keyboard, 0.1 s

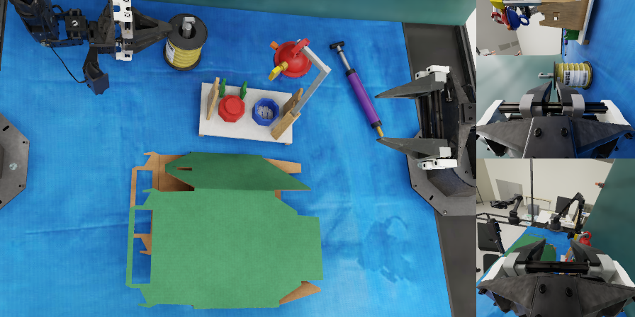R 350 582 265, -100 2 -6, -6 -17 98, 56. L 27 800 505, 99 1 13, -1 100 0, 4. Camera 892, 20 93 30, 98 -21 0

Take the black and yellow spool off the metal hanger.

L> a1 r9 s1 x4
